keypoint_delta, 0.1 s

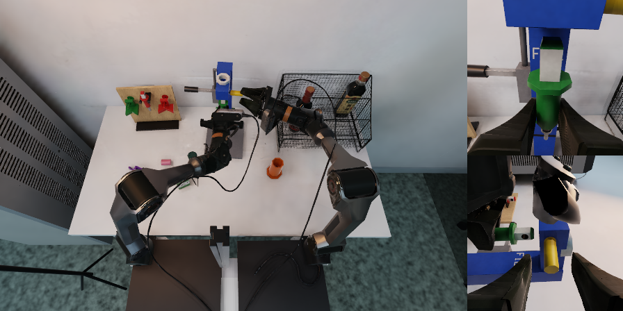R 45 620 526, -91 -4 41, 4 -100 -3, 43. L -23 711 548, 5 18 98, 100 0 -6, 20. Camera 965, 2 89 46, 100 -2 0

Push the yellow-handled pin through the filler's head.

R492499505502505503502496502 L500498500485500501511500499
